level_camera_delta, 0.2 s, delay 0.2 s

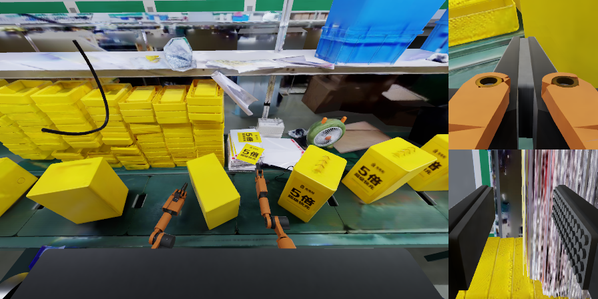R 197 737 584, 1 1 100, 1 100 -1, 36. L -243 815 508, 21 22 95, 96 13 -25, 0. Base. Camera 886, -1 70 71, 100 1 0

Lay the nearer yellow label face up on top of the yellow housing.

R499501516501500500494 L505504504500500500500 B500500500
